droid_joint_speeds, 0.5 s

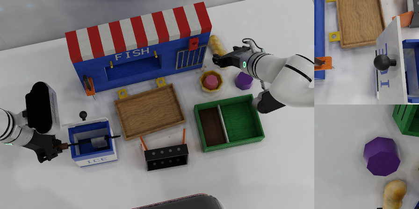R joints 46 95 42 54 45 -31 37, 530 -199 57, 58 12 -81, -20 98 1, 51. L joints -47 -71 -42 -61 78 -66 79, 358 255 102, -2 -27 -96, -100 0 2, 14. Camera 99 70 1032, 32 -6 -95, -19 -98 0

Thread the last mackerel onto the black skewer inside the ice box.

[0.00, 0.00, 0.00, 0.00, 0.00, 0.00, 0.00, 0.17, 0.00, 0.01, 0.00, 0.00, 0.00, -0.01, 0.00, 0.49]
